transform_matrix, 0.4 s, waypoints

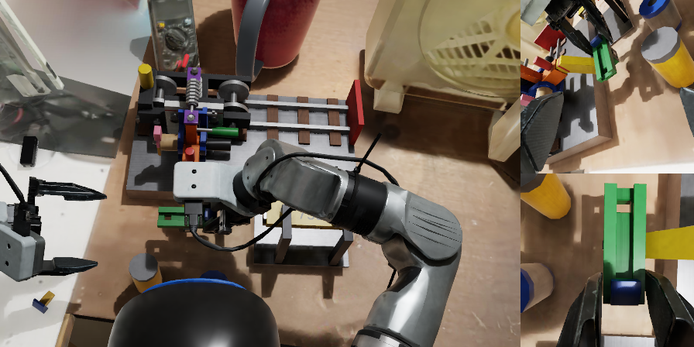R 269 -1 63, 2 49 -87, 100 -2 1, 28. L 237 140 105, 10 -92 -38, -73 19 -66, 81. Camera -3 -2 716, 46 -10 -88, -5 -99 9
right matrix: 0.009 1.000 0.016 0.269 0.872 -0.015 0.488 -0.001 0.489 0.009 -0.872 0.063; gripper: 0.028
left matrix: -0.674 -0.731 0.104 0.237 -0.343 0.185 -0.921 0.140 0.654 -0.656 -0.376 0.105; gripper: 0.081

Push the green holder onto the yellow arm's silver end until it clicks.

right matrix: 0.006 1.000 0.023 0.270 0.874 -0.017 0.486 -0.001 0.487 0.017 -0.873 0.063; gripper: 0.038
left matrix: -0.675 -0.731 0.103 0.237 -0.342 0.187 -0.921 0.140 0.654 -0.657 -0.376 0.104; gripper: 0.082
